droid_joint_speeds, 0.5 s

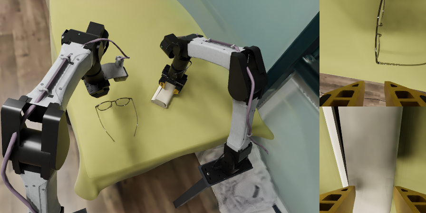R joints 12 116 89 -62 -2 60, 373 -218 51, 0 4 -100, -73 -68 -3, 40. L joints -31 112 106 -71 5 54, 358 80 161, 16 -18 -97, -98 -10 -14, 20. Camera -106 176 780, 45 -36 -82, -37 -91 19

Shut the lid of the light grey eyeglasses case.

[-0.08, -0.01, 0.26, -0.25, 0.00, -0.09, 0.36, 0.00, 0.00, 0.00, 0.00, 0.00, 0.00, 0.79]
